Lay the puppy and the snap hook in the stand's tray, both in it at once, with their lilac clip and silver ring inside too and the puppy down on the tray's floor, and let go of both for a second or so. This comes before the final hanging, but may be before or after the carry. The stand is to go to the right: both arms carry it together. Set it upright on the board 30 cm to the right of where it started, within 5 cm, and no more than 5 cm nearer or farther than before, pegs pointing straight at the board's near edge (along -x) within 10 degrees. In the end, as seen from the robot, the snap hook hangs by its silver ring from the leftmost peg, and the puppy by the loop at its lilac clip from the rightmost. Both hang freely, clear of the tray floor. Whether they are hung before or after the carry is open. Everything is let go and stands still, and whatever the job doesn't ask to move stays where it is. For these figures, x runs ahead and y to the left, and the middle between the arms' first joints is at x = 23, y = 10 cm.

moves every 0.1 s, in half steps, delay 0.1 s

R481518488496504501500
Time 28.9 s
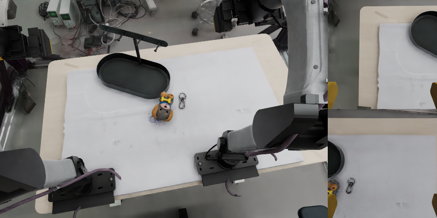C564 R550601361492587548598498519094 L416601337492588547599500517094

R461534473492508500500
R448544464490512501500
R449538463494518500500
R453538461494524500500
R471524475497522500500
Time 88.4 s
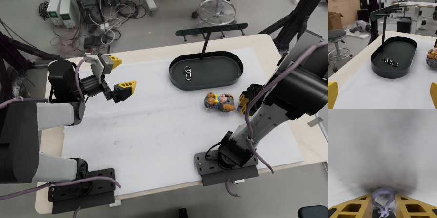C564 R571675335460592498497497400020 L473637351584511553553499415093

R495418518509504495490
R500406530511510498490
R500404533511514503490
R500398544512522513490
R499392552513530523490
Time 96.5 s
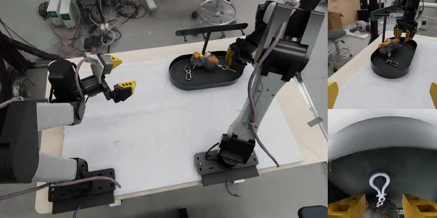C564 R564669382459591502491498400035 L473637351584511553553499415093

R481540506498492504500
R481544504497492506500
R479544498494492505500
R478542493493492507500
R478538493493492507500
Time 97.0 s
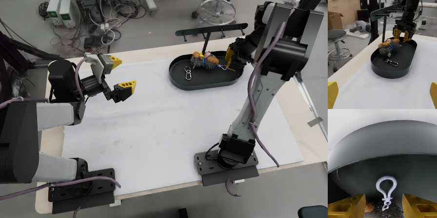C564 R565670384460591504491501400035 L473637351584511553553499415093

R479536492493492507500
R479536492494492505500
R479534495494492505500
R482528495494494505500
R489516497498496504500
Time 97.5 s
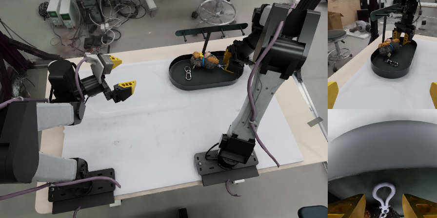C564 R563673383458591501493498400035 L473637351584511553553499415093

R496504498
hold
hold
hold
R501504501
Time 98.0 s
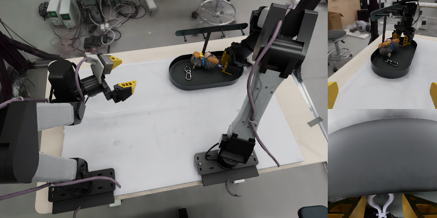C564 R562675383457590500495497400035 L473637351584511553553499415093

R503508503
R501508501
R500506500
R500506497497500500477
R500506497497500500477
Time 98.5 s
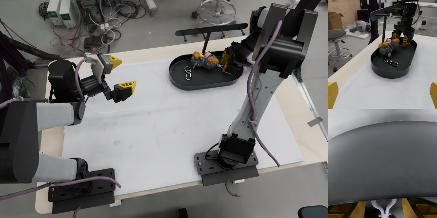C564 R562675383457590501495499400029 L473637351584511553553499415093

R500506497497500500488
R500506497497500500493
R501506499497500500493
R501506499497500500493
R500506500
R501506501
R501506501
R501506501
R501506501
R501506501
R501506501
R501506501
R504484499499500501490
R507464496498500504490
R512442492501506507490
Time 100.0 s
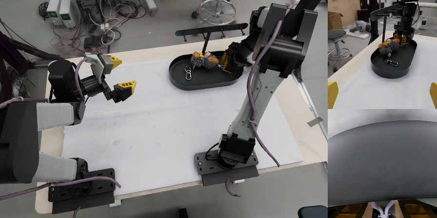C564 R562675382456590499495496400020 L473637351584511553553499415093

R515424502510514507490
R524408494512526508490
R530388488515536505490
R535378473514524492490
R536382456508508482490
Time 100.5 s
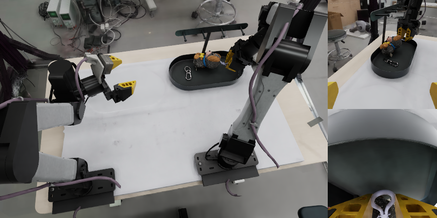C564 R564665378452588502487495401020 L473637351584511553553499415093

R539396453505490470490
R548406461509478459490
R552414474517470454490
R548422478520468451490
R536430483520466451490
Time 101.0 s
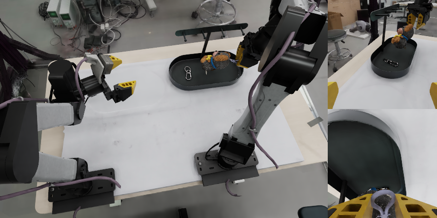C564 R568651370465594498494495400020 L473637351584511553553499415093

R530436486520464451490
R525442488520464451490
R522446488522464453490
R522452485522466453490
R520456484519466453490
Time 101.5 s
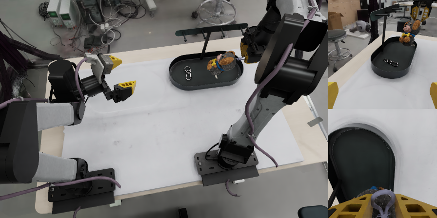C564 R571643368489599503518505402019 L473637351584511553553499415093

R520456484519466453490
R519454485519466453490
R520454484519466453490
R520452484519468453490
R522454485520468454490
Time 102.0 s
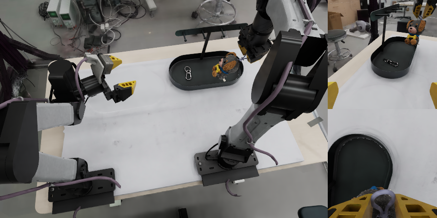C564 R572640367512598514542508410019 L473637351584511553553499415093

R522454485520466454490
R519456485522466456490
R518456484523466457490
R516458485524464461490
R515458486524464461490
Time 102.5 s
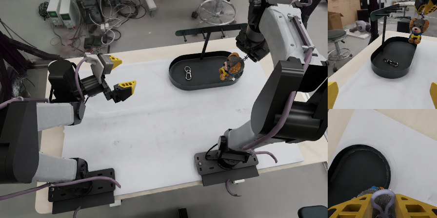C564 R573636367528590534564509424019 L473637351584511553553499415093

R510462488525462466490
R506466489525462468490
R503468489527460473490
R500472492526458476490
R497474491526458481490
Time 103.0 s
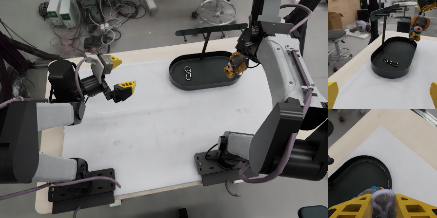C564 R573632367531576557583508444019 L473637351584511553553499415093

R496476493527456485490
R492478497529454487490
R487478498530452488490
R482478498530450488490
R479476498532450487490
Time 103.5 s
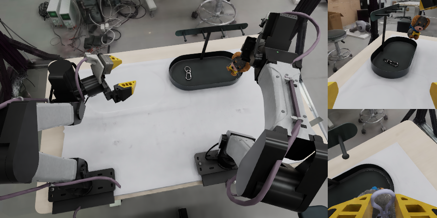C564 R574631368520562576594509468019 L473637351584511553553499415093

R476476498533450489490
R475476499533450489490
R473476498533448489490
R472474499534448490490
R470480509530454491490
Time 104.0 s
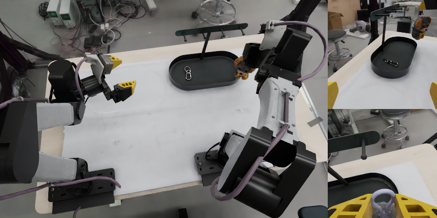C564 R573630369500544590600507497019 L473637351584511553553499415093

R467490517523460492490
R473494515516472496490
R483494511509484497490
R488492508507492499490
R491490511507496499490
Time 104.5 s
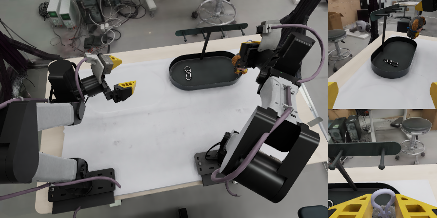C564 R570630373484535592599504516019 L473637351584511553553499415093

R491488511507498499490
R491494511
R495494513
R498494507
R501490501
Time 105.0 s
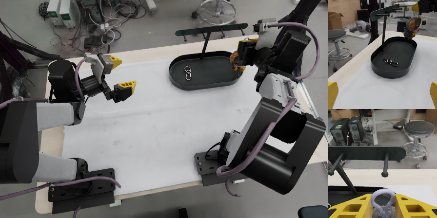C564 R568631376481534592598502519019 L473637351584511553553499415093

R501486499
R501484499
R501486499
R501486499
R501486499
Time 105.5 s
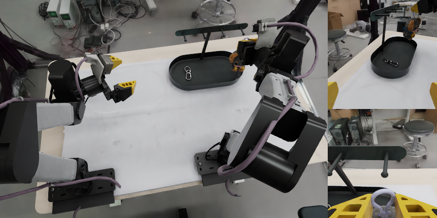C564 R568631377482534592598502518019 L473637351584511553553499415093

R500488497
R500490497
R500494497
hold
hold
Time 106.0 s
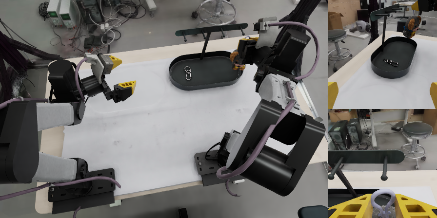C564 R568630376483532593599502517019 L473637351584511553553499415093

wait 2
R498504515
R497508530
R498510527
R500510527
R502498531
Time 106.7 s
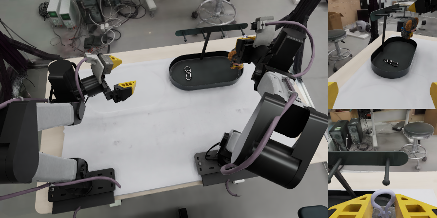C564 R567631379482533593598502518019 L473637351584511553553499415093

R502494528
R505488528
R506480530
R506480533
R504480534
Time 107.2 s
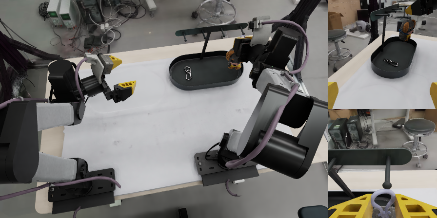C564 R567634382483535592598504517019 L473637351584511553553499415093

R504478534506500497490
R503480533
R503482527
R505482523
R506482519
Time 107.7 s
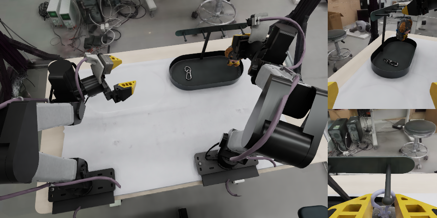C564 R566634385482534592598503518019 L473637351584511553553499415093

R506482516
R506480516
R505480514
R504482513
R504482510
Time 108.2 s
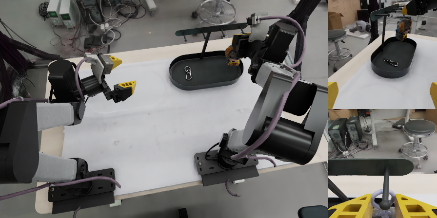C564 R567634386482534592598503517019 L473637351584511553553499415093

R504482507
R504482504
R504482504
R504482504
R503484503
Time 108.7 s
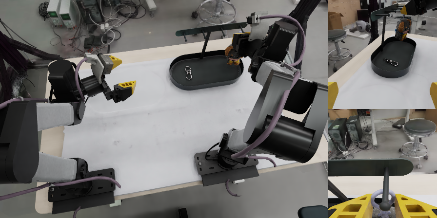C564 R567634387483535592598503517019 L473637351584511553553499415093

R500486503
R499490501
R499490501
R499490501
R500492500
R500492500
R497494500
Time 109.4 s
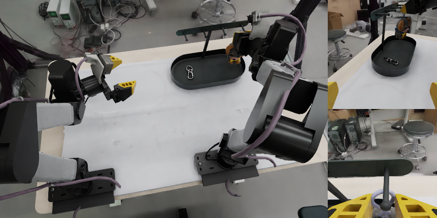C564 R567633387483534593599503517019 L473637351584511553553499415093

R497494500
R497496500
R499504499
R499514499
R497526497
R496544493494498503490
R498556477490498504490
R496562460486498505490
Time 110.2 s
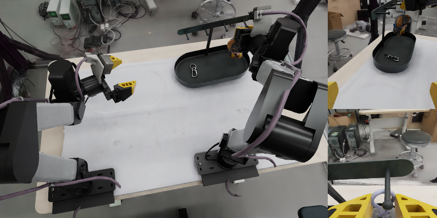C564 R568629389484528595598499517019 L473637351584511553553499415093

R496562446486498505490
R495552436487498504490
R492530439490496504490
R492516445491494503490
R492504456493494501490
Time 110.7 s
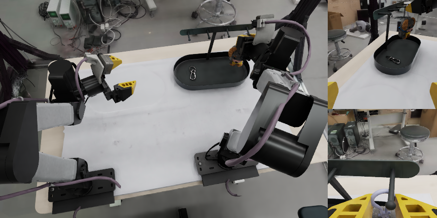C564 R569631382485530594599502515019 L473637351584511553553499415093

R496494463494496500490
R498500474494496500490
R499502487
R500504494
R502504496
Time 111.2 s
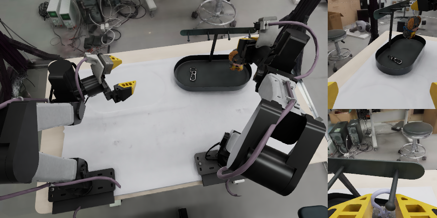C564 R568629377483532593599504517019 L473637351584511553553499415093

R502506496
R502506496
R500504497
R500504497
hold
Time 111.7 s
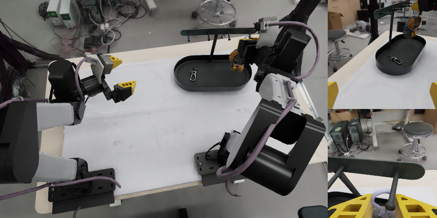C564 R568630376482533593598503517019 L473637351584511553553499415093

hold
hold
hold
R497502508
R495504518
R493504528
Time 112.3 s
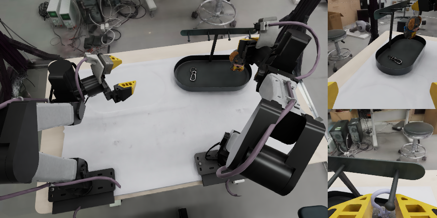C564 R568630376482533593598503518019 L473637351584511553553499415093

R494504535
R494506535
R496510534
R496514534497506503490
R497514535496506504490
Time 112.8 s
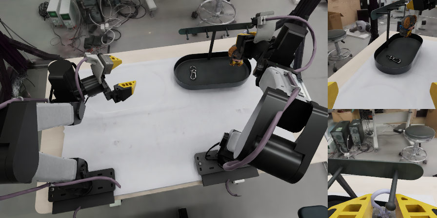C564 R567629382481531593598500520019 L473637351584511553553499415093

R499516534496506504490
R502518534496508504490
R505522526496508504490
R511526520494508503490
R514528515494508503490
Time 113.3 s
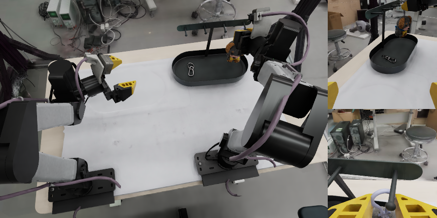C564 R567630387480531593598500521019 L473637351584511553553499415093

R514528512496506504490
R514530509496506504490
R512532508496506504490
R513532505494506503490
R514536501493506504490
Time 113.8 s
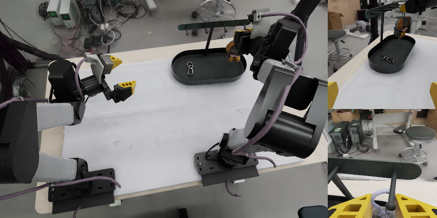C564 R568632389481531593598500520019 L473637351584511553553499415093

R514538501493506504490
R514540501494506503490
R511536498494506503490
R510536496493506504490
R509534495493506504490
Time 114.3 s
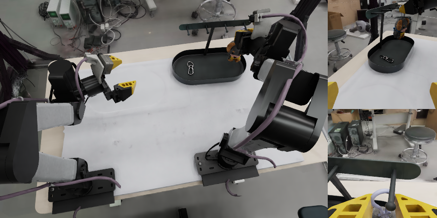C564 R569633390480530593598500520019 L473637351584511553553499415093

R509534495493506504490
R507534493493506504490
R507534493493506504490
R506532492491506503490
R505530493490506504490
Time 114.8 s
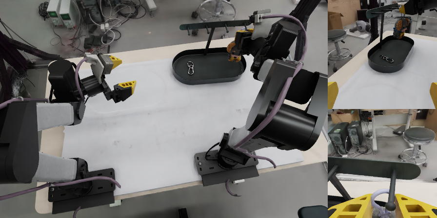C564 R569633390481529594598500520019 L473637351584511553553499415093

R505530493490506504490
R503530494490504504490
R503528494490504504490
R500524494493502504490
R496516496496500504490
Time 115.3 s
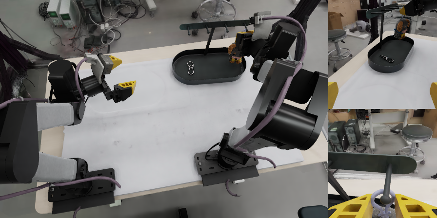C564 R570635389483531593598500518019 L473637351584511553553499415093

R496510498
R496502501
R496500501
R497498500
R496498501
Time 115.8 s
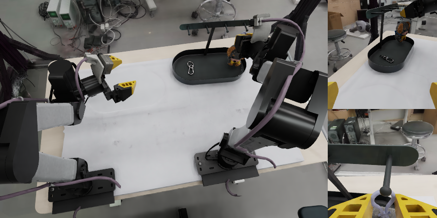C564 R570637389483533593598502517019 L473637351584511553553499415093

R497498500
R497498500
R497498500
R497498500
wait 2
R497498500
hold
R501498486
R504496472
R507492461
R507484458
R505472468503502494490
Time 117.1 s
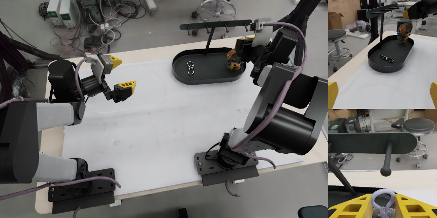C564 R571638385483534593598504517019 L473637351584511553553499415093

R504464475503506494490
R505454487503508494490
R509450495505514493490
R511460509503512492490
R512458519506512492490
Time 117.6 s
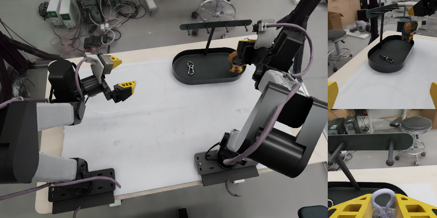C564 R570635380485535592599505514019 L473637351584511553553499415093

R508464520506508495490
R508470523504506496490
R509474524504506496490
R506474524504504496490
R506474519504504496490
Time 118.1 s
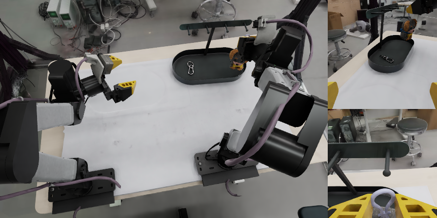C564 R571633382488535593599503511019 L473637351584511553553499415093

R506472516504504496490
R507472513506504495490
R507474513504502496490
R505476512504502496490
R504480510
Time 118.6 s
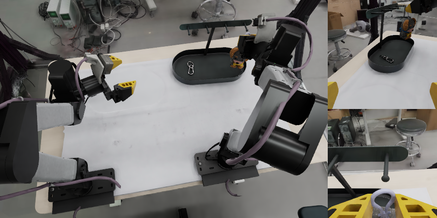C564 R571632383489534593599502511019 L473637351584511553553499415093

R501490504
R501496501
hold
hold
hold
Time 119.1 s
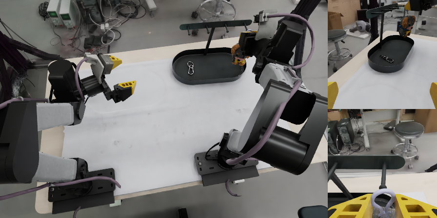C564 R572630384490534594599501510019 L473637351584511553553499415093

R498500504
R498498507
R500500511
R500500511
R500502511
R498498513
R499496514
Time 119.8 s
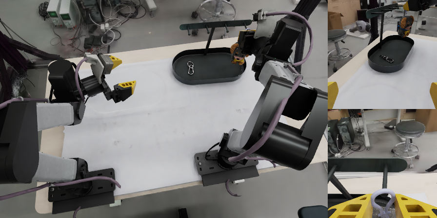C564 R571631386490535593599501511019 L473637351584511553553499415093

R501496513
R501498516
R501500516
R501500513
R501502513
